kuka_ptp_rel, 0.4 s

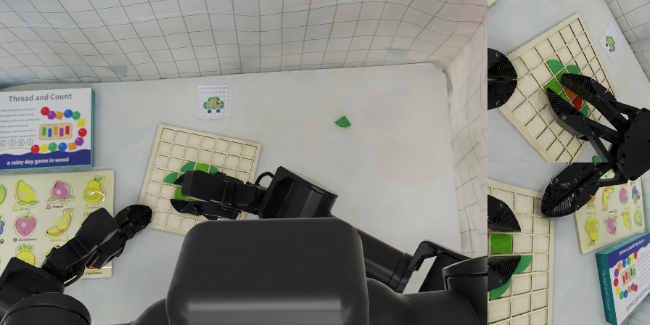R joints -3 -14 55 -88 8 28 20, 252 133 25, 21 67 -71, 95 -30 0, 30. L joints 33 37 -11 -93 0 -4 -29, 217 210 21, 41 -59 -70, -82 -57 0, 0. Camera 95 17 1264, 16 -2 -99, -10 -99 0

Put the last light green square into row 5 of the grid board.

R: PTP_REL {A1 -0.08, A2 0.08, A3 0.06, A4 0.15, A5 0.02, A6 -0.12, A7 0.01}
R: GRIP(8.3)
